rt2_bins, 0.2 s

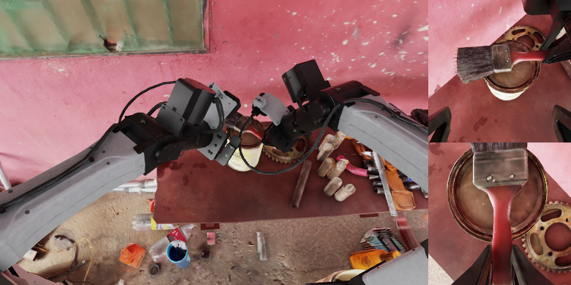R 357 -141 158, 30 34 -89, 75 -66 0, 20. L 346 -17 210, 52 -50 -69, -71 -70 -2, 98. Camera -2 17 693, 55 -3 -83, -6 -100 0

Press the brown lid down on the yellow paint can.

0 129 129 130 128 128 128 232 128 128 128 128 128 128 0
